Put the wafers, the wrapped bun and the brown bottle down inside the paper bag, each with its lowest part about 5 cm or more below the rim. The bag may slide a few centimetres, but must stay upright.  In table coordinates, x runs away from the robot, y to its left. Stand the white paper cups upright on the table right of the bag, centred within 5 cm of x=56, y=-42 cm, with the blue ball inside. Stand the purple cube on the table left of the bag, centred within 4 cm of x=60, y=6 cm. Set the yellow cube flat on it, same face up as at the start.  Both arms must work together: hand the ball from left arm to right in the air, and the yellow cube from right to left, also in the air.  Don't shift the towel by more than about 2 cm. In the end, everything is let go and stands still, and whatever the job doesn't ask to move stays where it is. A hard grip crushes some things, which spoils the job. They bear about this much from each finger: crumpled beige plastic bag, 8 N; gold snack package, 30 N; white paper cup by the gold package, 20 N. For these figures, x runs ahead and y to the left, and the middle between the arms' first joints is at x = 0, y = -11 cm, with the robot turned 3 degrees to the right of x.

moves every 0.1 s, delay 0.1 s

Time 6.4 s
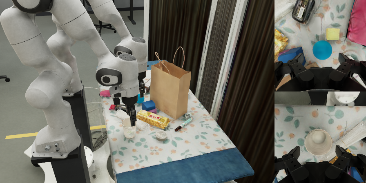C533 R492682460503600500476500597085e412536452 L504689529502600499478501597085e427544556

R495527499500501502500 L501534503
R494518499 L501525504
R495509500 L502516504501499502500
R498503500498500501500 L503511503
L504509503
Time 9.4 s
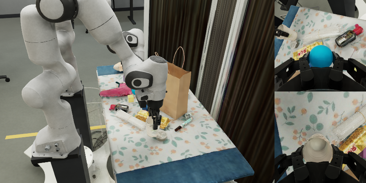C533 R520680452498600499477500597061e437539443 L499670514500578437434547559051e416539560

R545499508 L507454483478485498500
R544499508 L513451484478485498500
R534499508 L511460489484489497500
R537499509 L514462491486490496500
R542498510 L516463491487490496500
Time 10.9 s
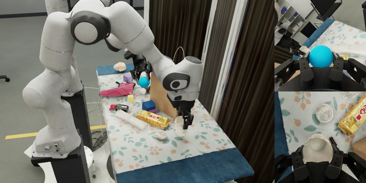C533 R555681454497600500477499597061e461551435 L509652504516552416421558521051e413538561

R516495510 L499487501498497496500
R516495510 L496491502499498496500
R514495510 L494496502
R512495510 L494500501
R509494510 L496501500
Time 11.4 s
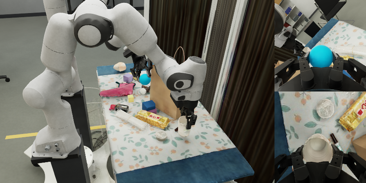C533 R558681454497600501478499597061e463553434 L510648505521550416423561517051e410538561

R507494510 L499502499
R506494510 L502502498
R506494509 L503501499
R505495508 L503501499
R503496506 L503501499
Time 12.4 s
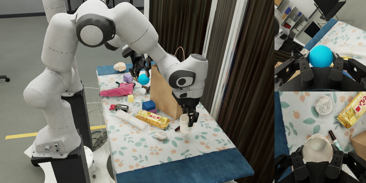C533 R560680456498600500477500597061e464553436 L509648505521550416423562517051e408537561

L502502500
L502502500
L501503500
L501503500
L501503500
L501502500
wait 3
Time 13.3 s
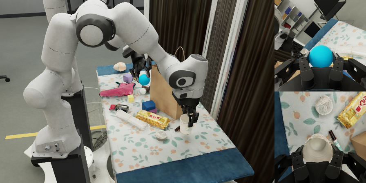C533 R560680456498600500477500597061e464553436 L509649504520549416423561517051e409537561

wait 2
R500508502501500497500 L499499501
R501516502502500494500 L498498501
R500521502502500494500 L498498501
R497522500501500495500 L498498501
R496520497500500497500 L498498501
R498517495499501497500 L498498501
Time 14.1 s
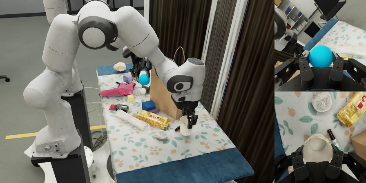C533 R561685458501600503476498597061e466555435 L509649504521549416423561517051e409537561

R498511494 L498498501
R497507493498500498500 L498498501
R497504494497500499500 L498498501
R497502494497500499500 L498498501
R497501494497500499525 L498498501
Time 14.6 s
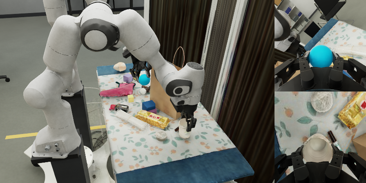C533 R560688458501600504477497597061e468556435 L509649505521549416423561517051e409537561

R496501494497500499525 L498498501
R496502494497500499523 L498498501
R496502494497500499511 L498498501
R496502494497500499500 L498498501
R496502494497500499500 L497499501
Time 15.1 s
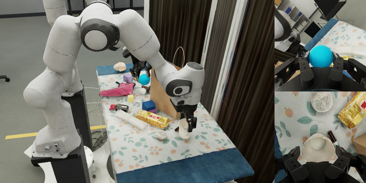C533 R560688458501600503477497597085e467556435 L509648505521549416423562517051e409537561

R494486495498500500495 L497500501
R493470497499499500495 L497501501
R492456498500499501495 L498501500
R487446503505496501500
R482443509511492500500
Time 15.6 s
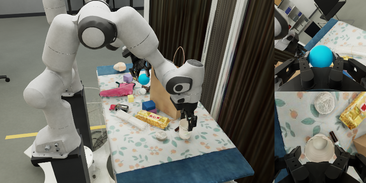C533 R560684456501600501477499597080e465554435 L509648505521550416423562517051e408537561

R482455508511492499500
R477466509513491499500
R472474513515490499500
R468478519517488499500
R466478521517488498500
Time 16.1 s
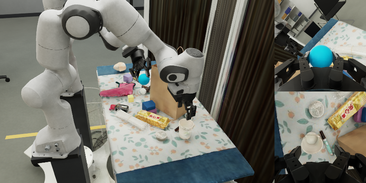C533 R555669460501599517467485593080e454546435 L509648505521550416423562517051e408537561

R465477521517488498500
R465476522517488497500
R465475521516488497500
R466475521516488496500
R467476521516488496500
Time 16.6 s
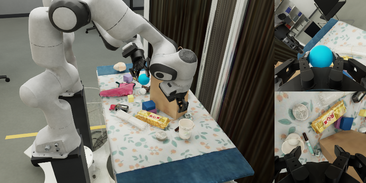C533 R545663469499592538454466582080e445542437 L509648505521550416423562517051e408537561

R467476521517488496500
R468477522517488496500
R469477522517488495500
R470476522518488495500
R470476523518488495500
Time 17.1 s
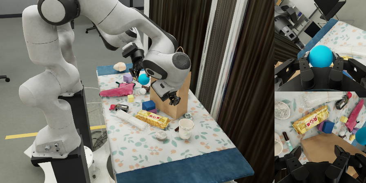C533 R534656477494582556442451565080e438539441 L509648505521550416423562517051e408537561

R470476522518489495500
R471476522518489494500
R471475521518489494500
R472475520518490494500
R481480515514493494500
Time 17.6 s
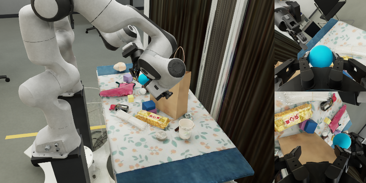C533 R523650485486569571433441544080e433538443 L509648505521550416423562517051e408537561

R484481513512494494500
R486482513512495494500
R486482513512495495500
R488484511511496495500
R490485510510497495500
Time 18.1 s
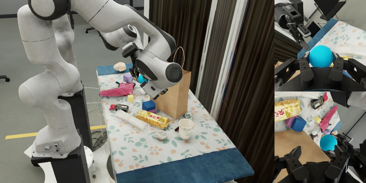C533 R516646489481560578429437531080e431537444 L509648505521550416423562517051e408537561

R492485509509497494500
R493486509509497494500
R493486509509498494500
R493486509509498494500
R494487508508499494500
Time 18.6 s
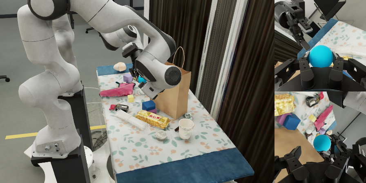C533 R513644492478554581426436522080e431537444 L509648505521550416423561517051e408537561

R496488506506499495500
R498489505505500495500
R500489504504501495500
R500489504504501495500
R500490504504501495500
R500490504504501495500
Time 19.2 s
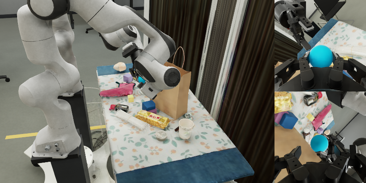C533 R512643493477552583425436519080e431537444 L509648505521550416423562517051e408537561

R499492503503501496500
R499495501
R499497500
hold
hold
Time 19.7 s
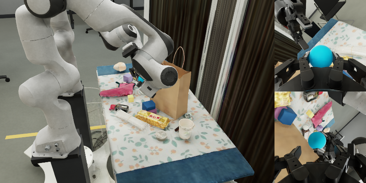C533 R511641494480550584423439518080e428537446 L509648505521550416423562517051e408537561

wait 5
R501501501
R501510508499500500500
R501519516
R500524523
R498526529
R497525531
